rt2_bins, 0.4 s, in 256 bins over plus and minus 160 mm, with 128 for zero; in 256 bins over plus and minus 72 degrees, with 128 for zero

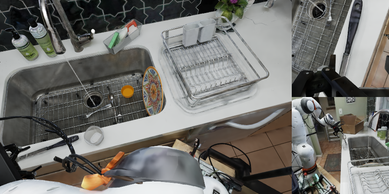R 528 99 106, 11 -56 -82, -84 40 -38, 73. Camera 136 -2 748, 25 -40 -88, -86 -51 -2

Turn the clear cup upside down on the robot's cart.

0 74 106 126 95 161 148 4
